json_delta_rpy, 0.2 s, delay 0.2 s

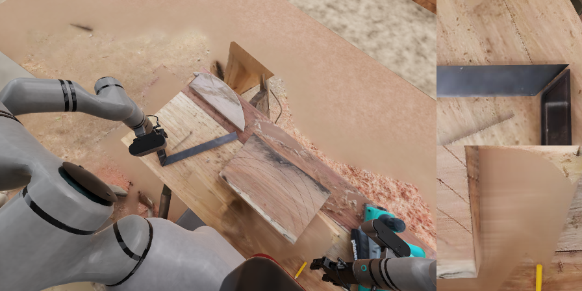R 185 -251 95, -39 0 -92, 0 -100 0, 39. L 134 425 26, 0 -1 -100, -89 45 -1, 49. Camera 126 122 721, 21 17 -96, 68 -74 2

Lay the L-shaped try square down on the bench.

{"right": {"grip": 0.62}, "left": {"position": {"x": 0.3, "y": 0.7, "z": 22.3}, "rotation": {"roll": 0.0, "pitch": -0.1, "yaw": 0.0}, "grip": 0.78}}
